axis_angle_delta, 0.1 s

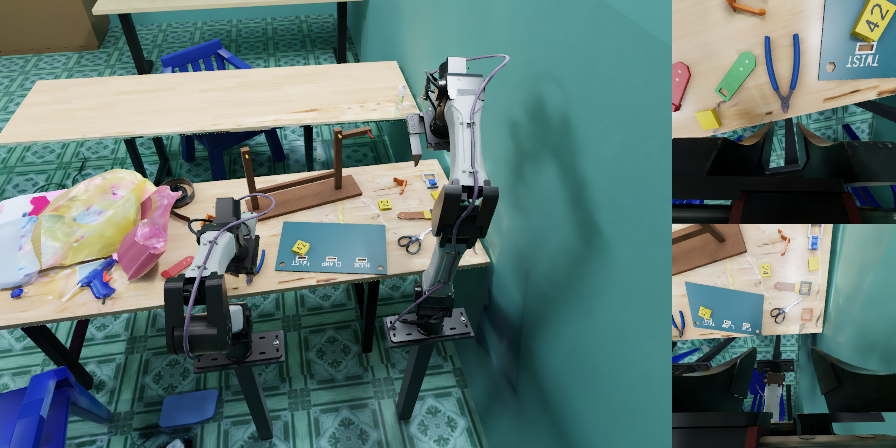R 274 -279 317, 48 -2 -88, -3 -100 0, 87. L 191 211 67, 47 -11 -88, -23 -97 0, 35. Camera -539 74 974, 69 -10 -72, -14 -99 0

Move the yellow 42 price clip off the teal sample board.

right position: 0.0 0.0 0.0
left position: 1.4 -1.7 1.8; rotation: 0.40 0.12 -0.91 20.2; gripper: 3.4
